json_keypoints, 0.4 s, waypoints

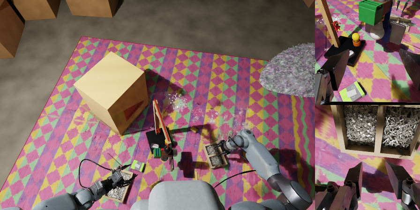R 410 -330 120, 3 33 -94, -95 -29 -13, 34. L 270 198 312, 52 -74 -42, -82 -57 0, 68. Camera 42 43 1476, 48 0 -88, -3 -100 -2
{"right": {"points": [405.8, -369.4, 233.2, 435.4, -321.7, 123.7, 383.9, -337.6, 116.4]}, "left": {"points": [207.9, 287.6, 363.0, 234.1, 173.2, 312.4, 305.9, 223.4, 312.0]}}

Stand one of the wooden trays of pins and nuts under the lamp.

{"right": {"points": [415.5, -381.5, 220.4, 441.2, -340.0, 107.2, 387.1, -354.1, 103.7]}, "left": {"points": [208.7, 289.1, 363.6, 234.9, 174.9, 312.7, 307.0, 225.4, 312.6]}}
